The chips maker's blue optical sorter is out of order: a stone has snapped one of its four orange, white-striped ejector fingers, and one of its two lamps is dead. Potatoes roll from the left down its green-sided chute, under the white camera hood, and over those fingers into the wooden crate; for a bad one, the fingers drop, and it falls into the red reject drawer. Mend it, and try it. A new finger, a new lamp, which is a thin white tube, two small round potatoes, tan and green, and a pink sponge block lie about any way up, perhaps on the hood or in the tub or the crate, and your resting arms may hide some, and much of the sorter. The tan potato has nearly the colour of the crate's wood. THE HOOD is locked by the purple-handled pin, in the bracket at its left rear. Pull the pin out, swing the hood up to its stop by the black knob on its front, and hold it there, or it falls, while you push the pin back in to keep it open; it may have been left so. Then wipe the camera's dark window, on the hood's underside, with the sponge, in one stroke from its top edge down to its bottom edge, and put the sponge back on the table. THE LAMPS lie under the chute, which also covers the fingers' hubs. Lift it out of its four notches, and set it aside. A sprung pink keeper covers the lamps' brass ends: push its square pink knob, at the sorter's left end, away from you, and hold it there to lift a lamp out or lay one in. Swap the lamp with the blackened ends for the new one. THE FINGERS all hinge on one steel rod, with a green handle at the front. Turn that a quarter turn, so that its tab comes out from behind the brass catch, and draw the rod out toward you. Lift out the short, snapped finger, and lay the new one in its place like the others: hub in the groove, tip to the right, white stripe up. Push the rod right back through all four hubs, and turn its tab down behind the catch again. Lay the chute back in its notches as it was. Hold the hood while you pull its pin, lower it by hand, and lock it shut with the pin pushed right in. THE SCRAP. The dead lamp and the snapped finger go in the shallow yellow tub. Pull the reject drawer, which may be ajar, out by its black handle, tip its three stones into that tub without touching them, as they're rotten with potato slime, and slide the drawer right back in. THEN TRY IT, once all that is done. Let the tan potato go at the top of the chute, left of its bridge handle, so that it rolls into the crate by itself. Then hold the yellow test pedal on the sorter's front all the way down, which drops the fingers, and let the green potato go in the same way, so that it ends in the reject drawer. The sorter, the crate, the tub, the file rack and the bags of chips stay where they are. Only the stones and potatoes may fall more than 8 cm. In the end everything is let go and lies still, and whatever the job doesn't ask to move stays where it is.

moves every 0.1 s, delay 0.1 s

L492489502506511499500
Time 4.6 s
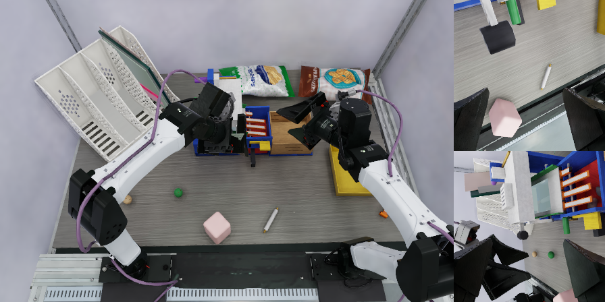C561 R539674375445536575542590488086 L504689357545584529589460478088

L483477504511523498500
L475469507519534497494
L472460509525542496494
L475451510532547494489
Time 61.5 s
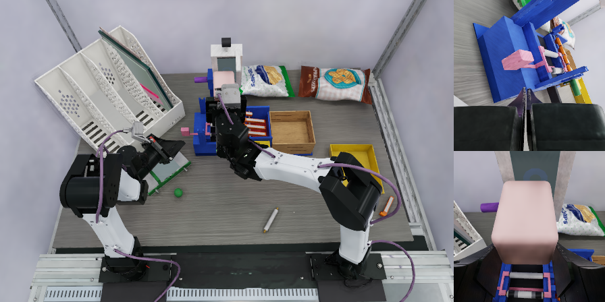C561 R497672394495499600600504505053 L463712382556509582556422471000

R511542507
R512544507498502497490
R513544507498501497490
R514542507498502497490
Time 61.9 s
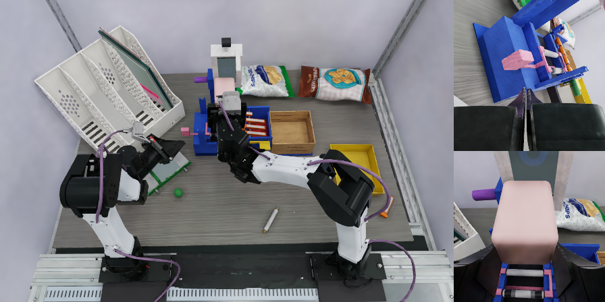C561 R497681395495498600600505505053 L463712382556509582556422471000

R513533506499502498490
R513533505498502497490
R514535504497503496490
R515535504497503495490
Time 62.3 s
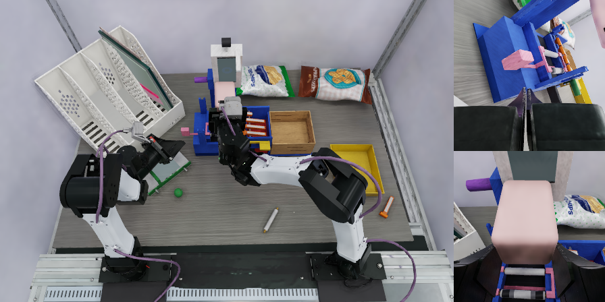C561 R498687397494497600600506506053 L463712382556509582556422471000

R514531503497503496490
R513524502498502497490
R512518501498502497490
R511514500498502497490
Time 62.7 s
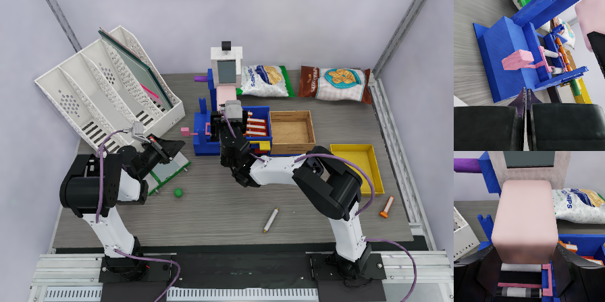C561 R499692398495498600600505505053 L463712382556509582556422471000

R509507501498503496490
R508502502498504495490
R508502502498504495490
R508502502498504495490
R507501502499503496490
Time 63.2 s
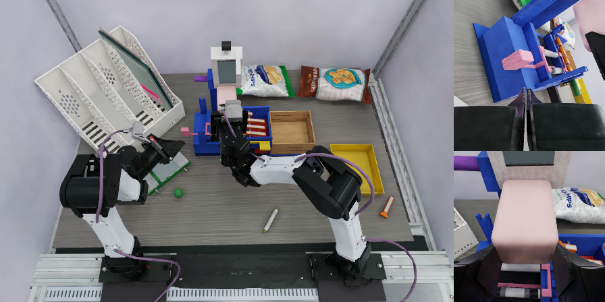C561 R499692398495499600600504505053 L463712382556509582556422471000

R507501502499503496490
R507501502499503496490
R507501502499503496490
R507501502499503496490
R507501502499503497490
R513501489498505494490
R519501477498506492490
R519495462496506491490
R518487448494505493490
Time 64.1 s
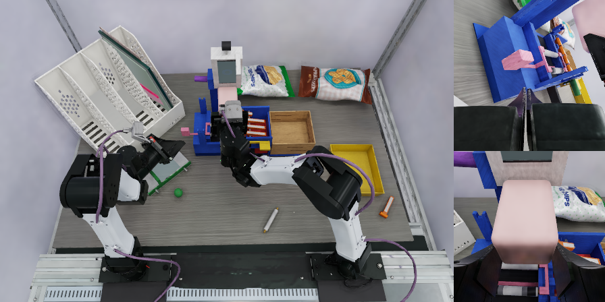C561 R501694397497501600600501503053 L463712382556509582556422471000

R511455444489499493490
R510432444485495492490
R528436447480496488490
R544449449478498485490
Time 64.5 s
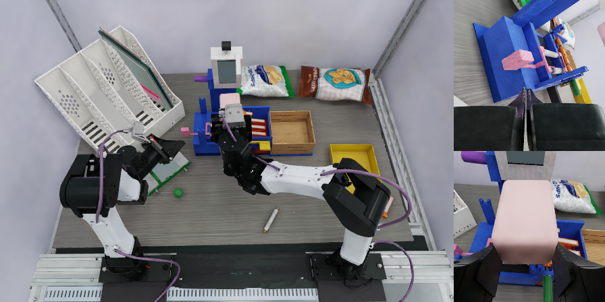C561 R503675382494510599600498506053 L463712382556509582556422471000

R560498462469498480490
R569541476461497476490
R573564482454498477490
R577570479451500481490
